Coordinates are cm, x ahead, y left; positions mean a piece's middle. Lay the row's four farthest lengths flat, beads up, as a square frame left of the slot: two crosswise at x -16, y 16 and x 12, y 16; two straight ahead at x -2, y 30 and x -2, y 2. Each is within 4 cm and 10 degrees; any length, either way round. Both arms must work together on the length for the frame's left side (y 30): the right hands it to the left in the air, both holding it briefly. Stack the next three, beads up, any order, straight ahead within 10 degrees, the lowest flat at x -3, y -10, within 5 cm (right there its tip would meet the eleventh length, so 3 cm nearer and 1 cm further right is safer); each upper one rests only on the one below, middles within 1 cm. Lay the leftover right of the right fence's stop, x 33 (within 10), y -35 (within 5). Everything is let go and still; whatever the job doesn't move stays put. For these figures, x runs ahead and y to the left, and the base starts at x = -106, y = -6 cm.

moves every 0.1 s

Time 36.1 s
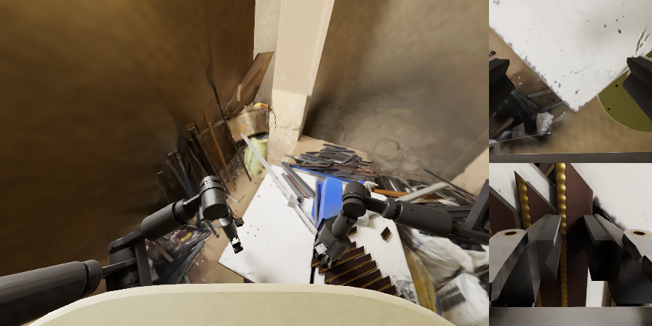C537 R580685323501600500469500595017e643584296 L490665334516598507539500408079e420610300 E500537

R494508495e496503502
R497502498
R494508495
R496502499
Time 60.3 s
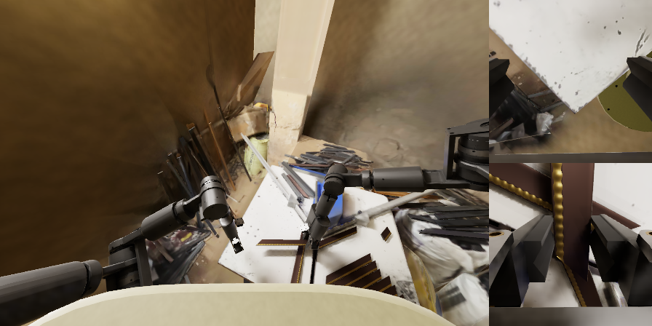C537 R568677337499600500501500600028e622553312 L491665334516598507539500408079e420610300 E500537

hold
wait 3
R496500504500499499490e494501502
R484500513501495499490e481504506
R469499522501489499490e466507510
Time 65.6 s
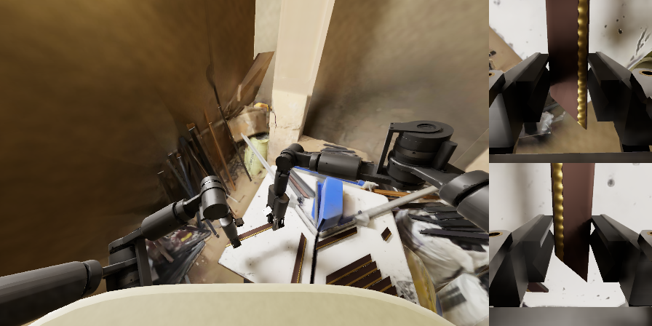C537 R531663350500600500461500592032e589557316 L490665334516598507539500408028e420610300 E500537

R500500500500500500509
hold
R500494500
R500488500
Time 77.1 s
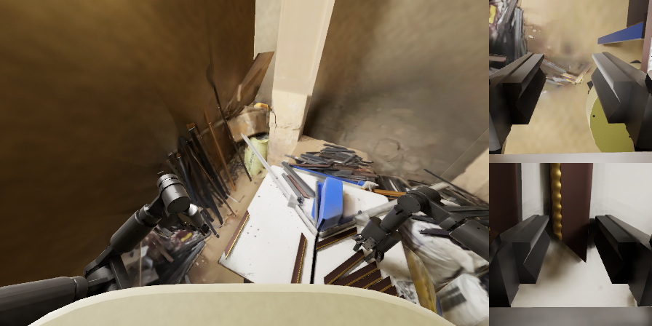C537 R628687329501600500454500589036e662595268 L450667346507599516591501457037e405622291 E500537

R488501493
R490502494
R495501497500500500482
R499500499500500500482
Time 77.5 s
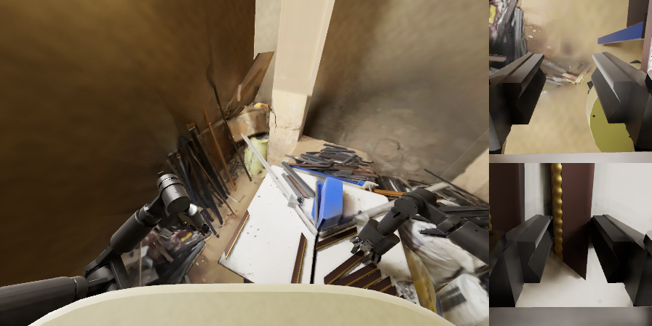C537 R625687327501600500454500589030e661596267 L450667346507599516591501457037e405622291 E500537

R500500500500500500487
R500500500500500500492
R500500500500500500492
R500500500500500500492
R500494500
R500488500
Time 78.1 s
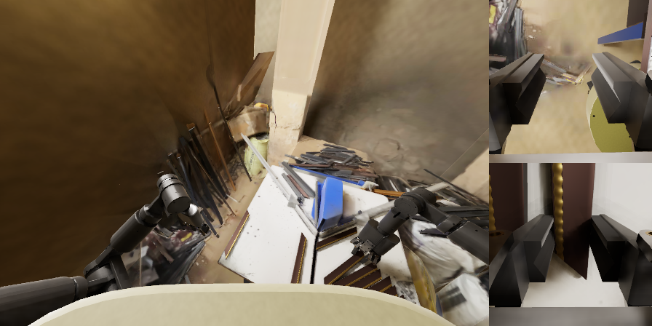C537 R625686326501600500454500589028e661595268 L450667346507599516591501457037e405622291 E500537

R500486501
R500486501
R500489501
R500489501
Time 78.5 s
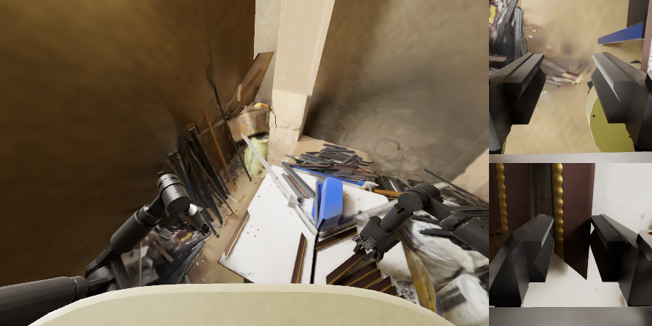C537 R625681327501600500453501588028e662593268 L450667346507599516591501457037e405622291 E500537

R500487501
R500485501
R500485501
R500489501
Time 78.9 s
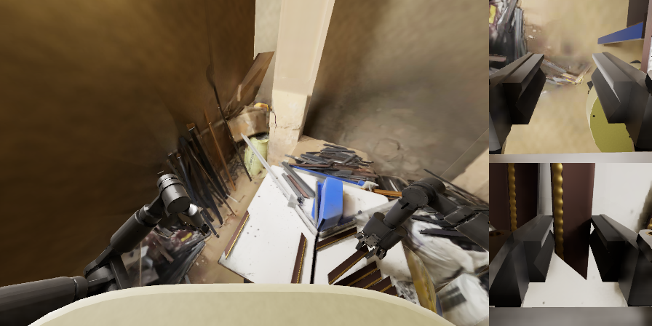C537 R625675327501600500453501588028e663591269 L450667346507599516591501457037e405622291 E500537

R500496501
hold
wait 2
R498500500500501501490e500500500
R492501501e499501502
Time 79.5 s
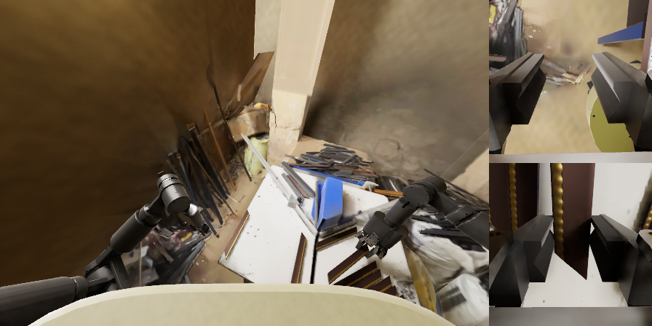C537 R624674327500600500454500589028e663591269 L450667346507599516591501457037e405622291 E500537

R485502501500503502490e496503505
R477503501500504503490e494504507
R470504501499505504490e492505510
R462505502499506505490e489506513
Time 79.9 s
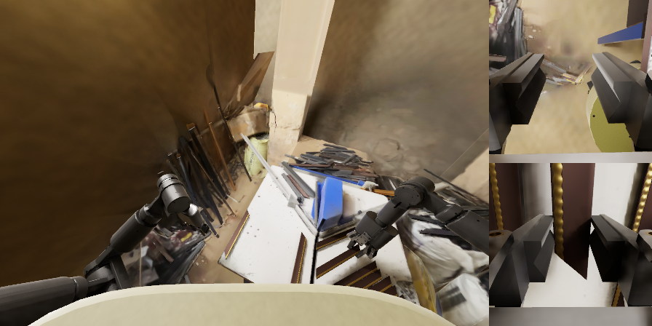C537 R613676328495600500461499592028e660592273 L450667346507599516591501457037e405622291 E500537

R456504501499506506490e488506514
R451504499498506506490e485506516
R448503498498507506490e483506519
R444501496497508506490e481505520
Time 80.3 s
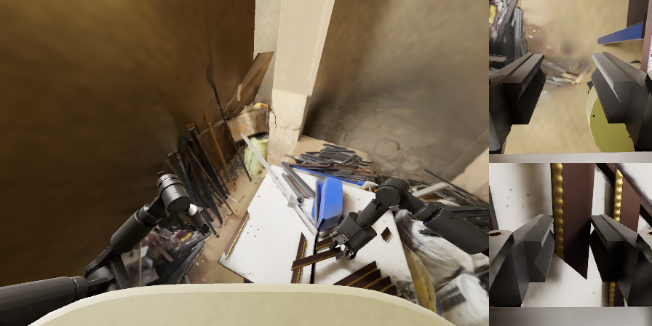C537 R592677327486599497472499596027e653595280 L450667346507599516590501457037e405622291 E500537

R442500494497508505490e479503522
R441498492497508505490e477502524
R441497489496508504490e475500524
R442496487495508503490e473498526
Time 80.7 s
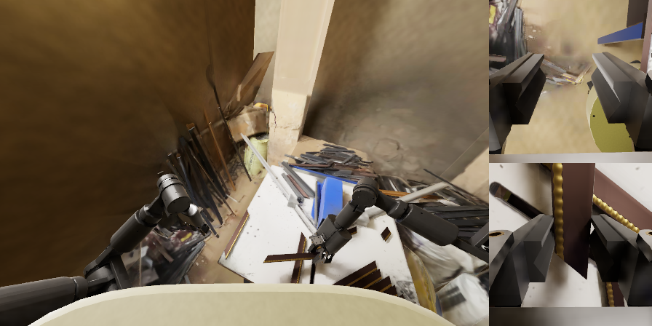C537 R568677323480598494486503599027e644595289 L450667346507599516591501457037e405622291 E500537

R444495485496508502490e472495525
R448496482496508501490e472493524
R452496480496507500490e470491524
R456496479496508499490e469489523
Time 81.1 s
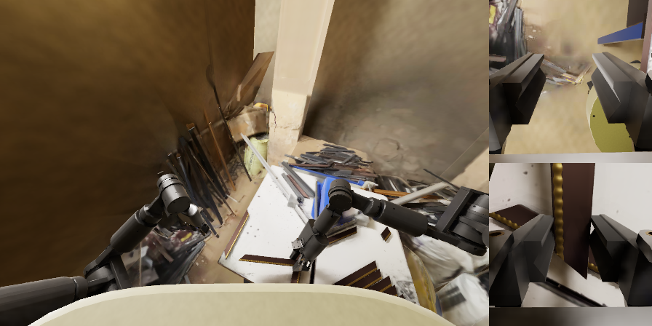C537 R546675315478597490500510599027e632592300 L450667346507599516591501457037e405622291 E500537

R461497478497508498490e469487522
R467498479497507497490e468485521
R473499480498507496490e468484519
R477500481499508495490e468482517
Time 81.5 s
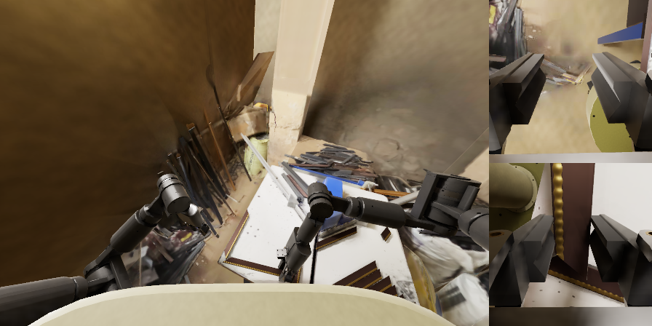C537 R533675306481598489515514598027e619586308 L450667346507599516591501457037e405622291 E500537

R482501482500508494490e469481515
R487502485501508494490e470481513
R491503488501507494490e472481511
R495504490502507494490e474481509
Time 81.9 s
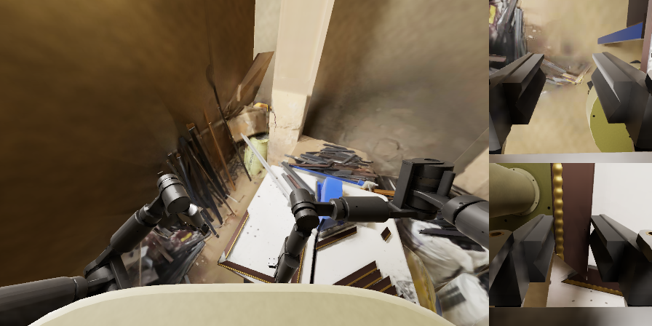C537 R528676300489599492529511595027e606578313 L450667346507599516591501457037e405622291 E500537

R497504492503507495490e476481507
R499503495503506495490e478483505
R501503497503506495490e479485504
R502503498503505496490e482486503
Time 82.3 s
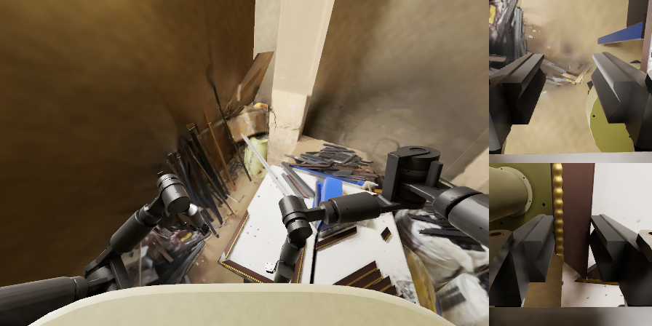C537 R528678298496600496539505592027e597571315 L450667346507599516591501457037e405622291 E500537

R503503500503504497490e485488502
R503502501503504497490e488491501
R502501501502502498490e491494501
Re495496500
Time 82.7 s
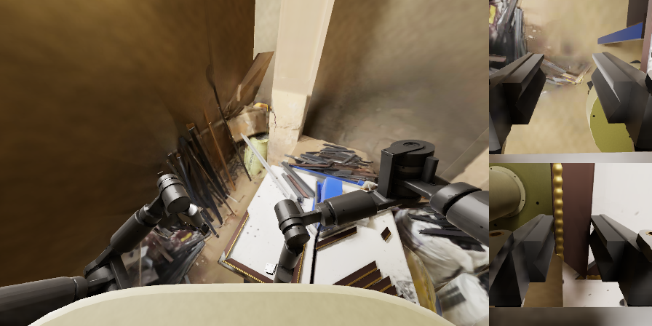C537 R529679298499600500543501590027e593568316 L450667346507599516591501457037e405622291 E500537

Re497498500
hold
hold
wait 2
R500507500500501499490
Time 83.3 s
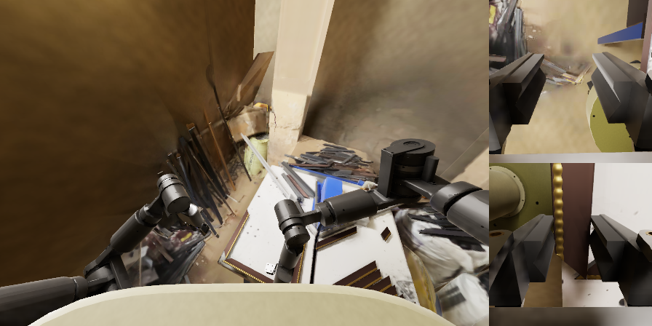C537 R529679298500600500544500590027e593568316 L450667346507599516591501457037e405622291 E500537

R500512500
R500513499
R500511499
R500510499
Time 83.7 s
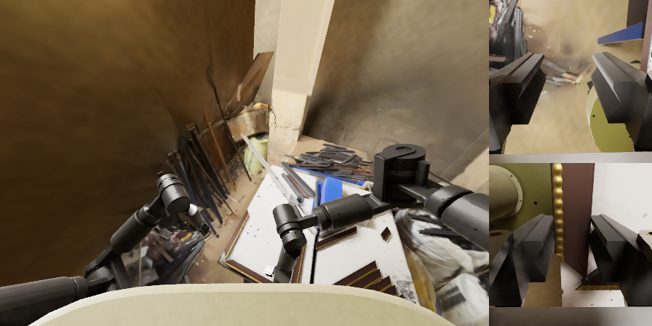C537 R529684298500600500544500590027e592571316 L450667346507599516591501457037e405622291 E500537

R500509500
R500507500
R500506500
R500503500500501500514e502508499
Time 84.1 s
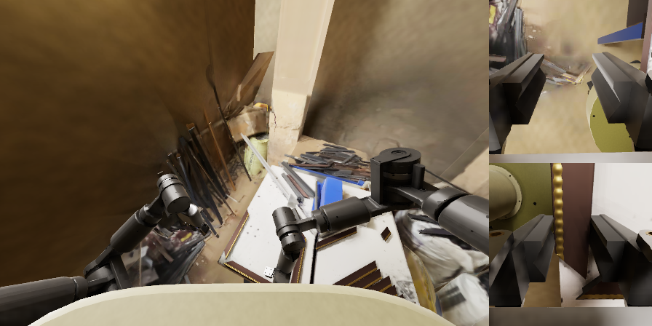C537 R529687298500600500545500589028e591573315 L450667346507599516591501457037e405622291 E500537

R500500500500501500511e503506499
R500500499500500500509
hold
R501494500
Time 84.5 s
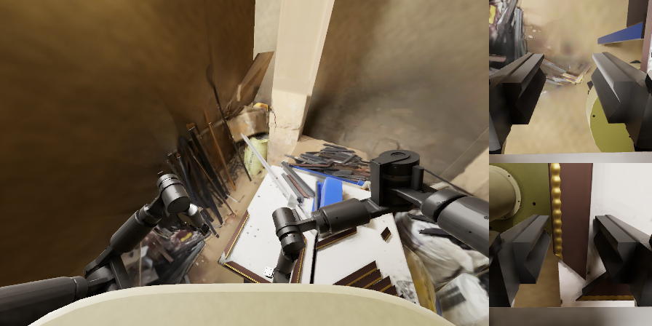C537 R529687298500600500545500589036e592574315 L450667346507599516591501457038e405622291 E500537

R501488500
R500486500
R500486500
R501489500
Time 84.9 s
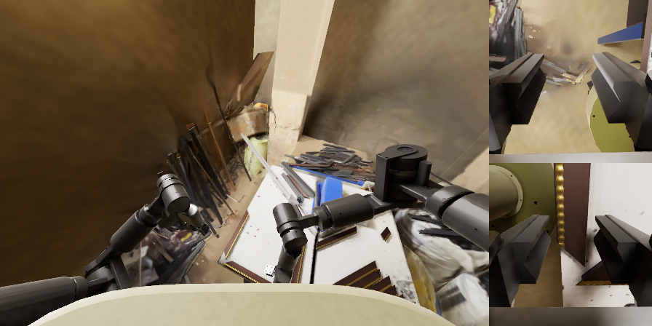C537 R529681298500600500545500589036e592571316 L450667346507599516591501457038e405622291 E500537

R500495500
hold
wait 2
R499499499e501501500
R496498498499498501500e501503500
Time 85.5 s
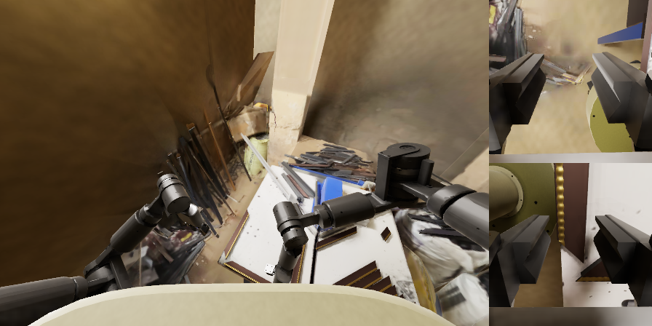C537 R529680298500600500544500590036e593570316 L450667346507599516591501457038e405622291 E500537

R491497496498496503500e503506499
R487496494498495504500e504511498
R484494493498494505500e504514498
R482492493497493506500e505516497
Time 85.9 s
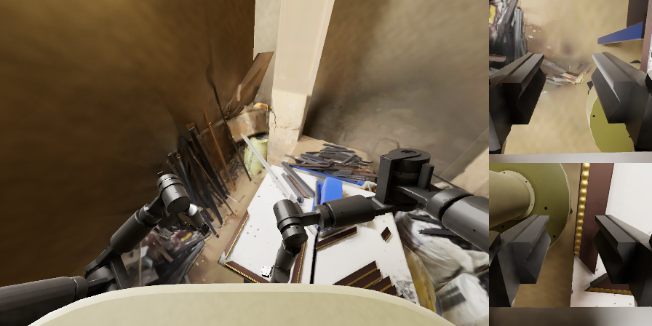C537 R523678295494600496536506593036e595575315 L450667346507599516591501457038e405622291 E500537

R479490494497492507500e506519496
R477488496498492508500e506522494
R478486498498491508500e507524493
R479485501498490509500e508526492
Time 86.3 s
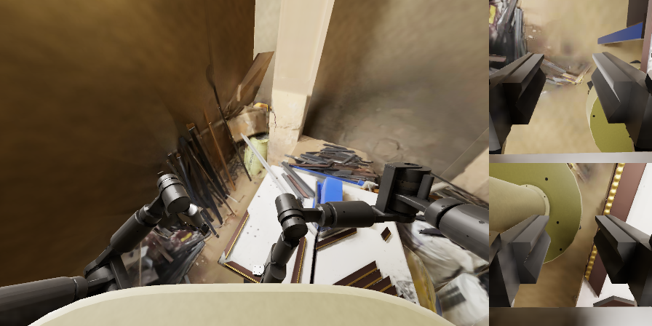C537 R513672294483598491521512597036e598584312 L450667346507599516591501457038e405622291 E500537

R481484505499491509500e510526491
R484483510501492510500e510527489
R488484515502492510500e512528487
R493485520502492509500e512528486
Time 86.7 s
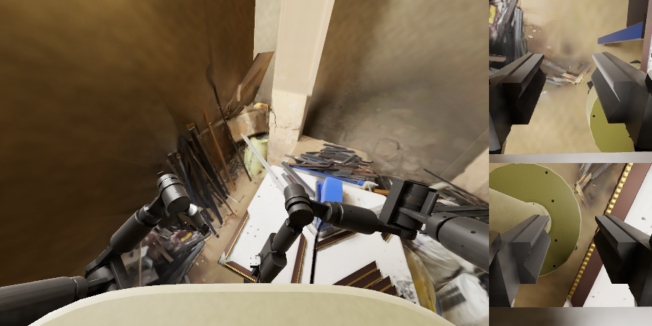C537 R507665299470595490505512599036e602595307 L450667346507599516591501457038e405622291 E500537

R499487524503493509500e512528484
R506490528504494508500e514528482
R514493532505495506500e513527481
R522497534505496505500e514526480
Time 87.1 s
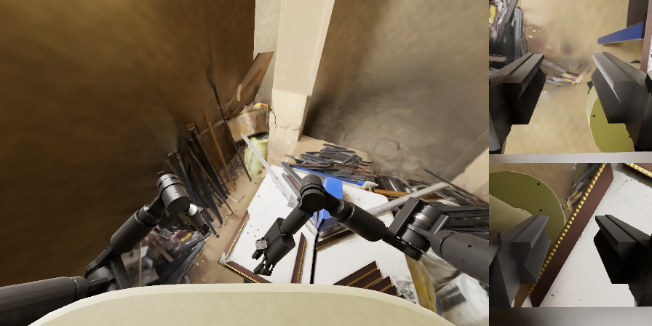C537 R510661311460591493493505600036e608607300 L450667346507599516591501457038e405622291 E500537

R530501534506497503500e515524479
R538505534506497502500e515523478
R547510533506497500500e516522476
R554513529506498498500e516520476
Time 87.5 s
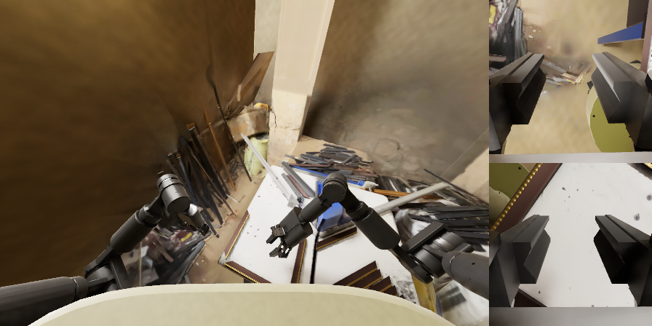C537 R528663326458591499486494599036e614616291 L450667346507599516591501457038e405622291 E500537

R560516525505499496500e517518476
R566518520505499495500e517516476
R570519514504498494500e517515475
R574520509503498492500e517513476
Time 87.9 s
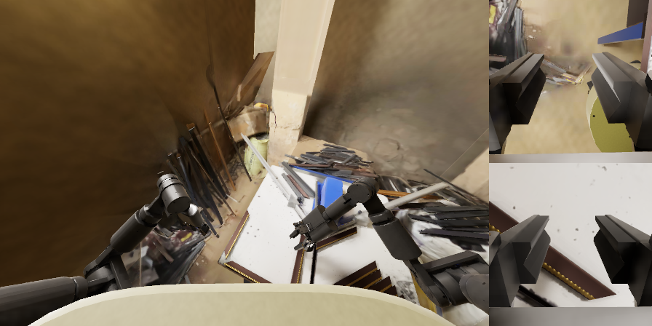C537 R556670334466594505481488597036e621623280 L450667346507599516591501457038e405622291 E500537

R575519503502498492500e517510476
R575517497501498491500e517509476
R574515492501498491500e516507477
R570513488500498491500e516506478
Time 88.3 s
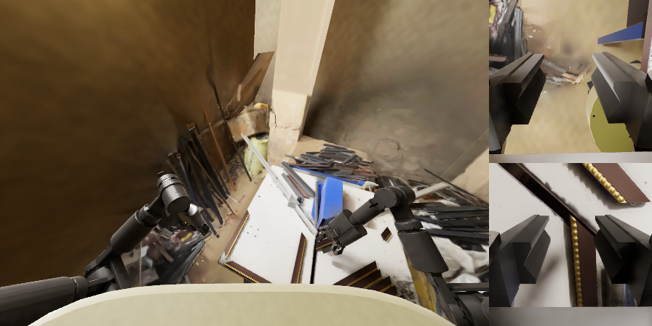C537 R587676333477597506475488596036e628626271 L450667346507599516590501457038e405622291 E500537

R568511484499498491500e515504480
R564508483498497491500e514502482
R559506481498498491500e513501484
R552503481498498492500e512501484
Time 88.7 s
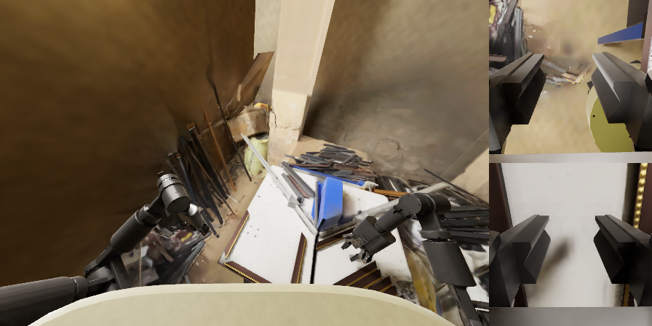C537 R613679326490599504469493595036e634627263 L450667346507599516591501457038e405622291 E500537

R547502480497498493500e511500486
R541500482498498494500e509500488
R533499485498498496500e508500490
R526499487498499496500e506499492
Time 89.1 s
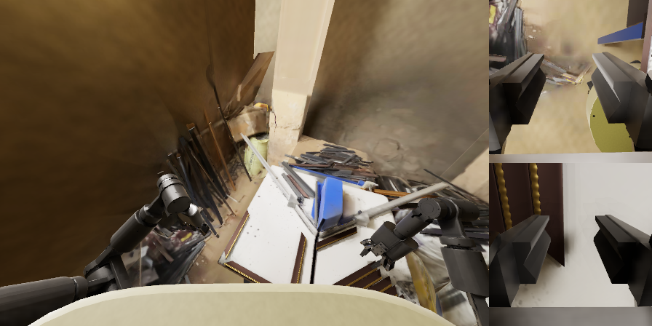C537 R629679319498600501465498594036e638627259 L450667346507599516591501457038e405622291 E500537

R518499490499500497500e504499494
R510499494e503500497
R504500497e501500499
hold
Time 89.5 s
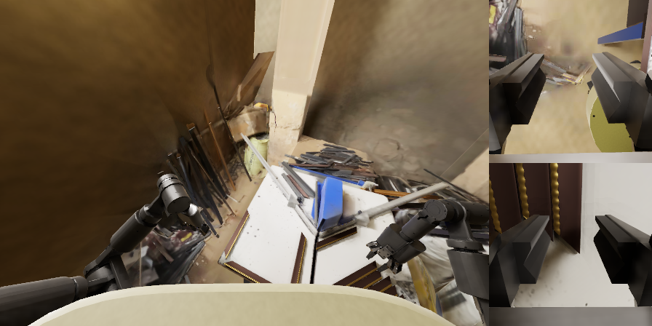C537 R633679317499600500465499594036e639627257 L450667346507599516591501457038e405622291 E500537

hold
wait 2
R505503502499500500482
R510505505499499500482
R512505508500500499487
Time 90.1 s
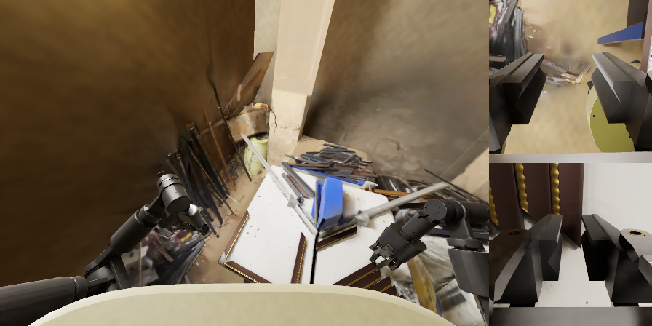C537 R635680318500600500465500594015e640626257 L450667346507599516591501457038e405622291 E500537

R510505507
R510505506
R511506506
R511506507
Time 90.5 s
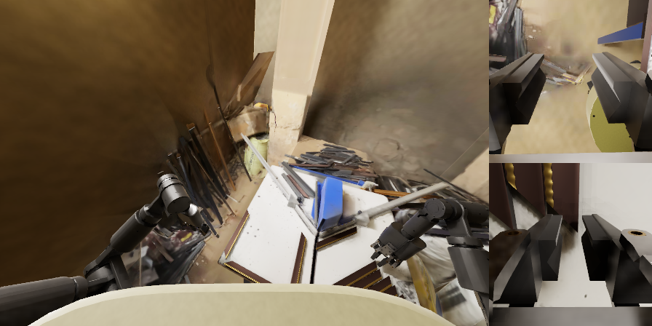C537 R640683321500600500465500594016e641625258 L450667346507599516591501457038e405622291 E500537

R510505506
R505505503
R501506500
R499507499
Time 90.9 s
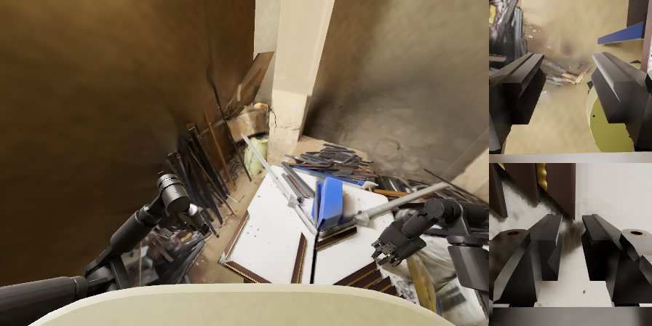C537 R642685323501600500465500594016e641625259 L450667346507599516591501457038e405622291 E500537

R499507499
R496504504499497500500
R492501509499494500500
R491499512500494500500
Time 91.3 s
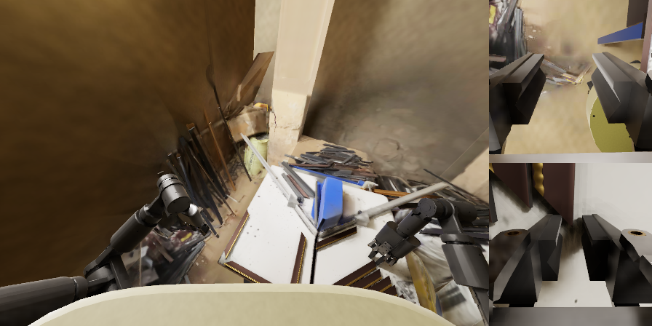C537 R640686324501600499460501592016e640625260 L450667346507599516591501457038e405622291 E500537

R491499511501495500500
R491500511501495500500
R491500510500495500500
R493499500500497500513
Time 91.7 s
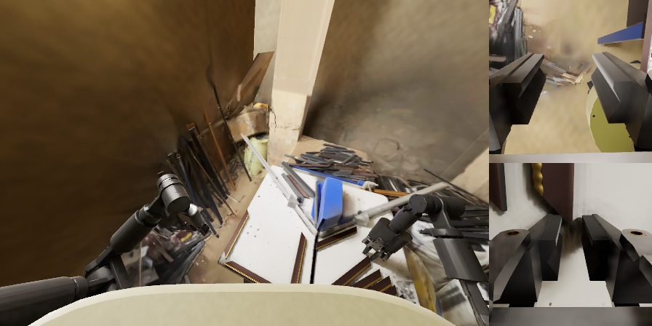C537 R636686328501600500453501588017e639625263 L450667346507599516591501458038e405622291 E500537

R495499491500499500513
R496501488499500500520
R497501489500500500514
R493501491500500500509e503501491
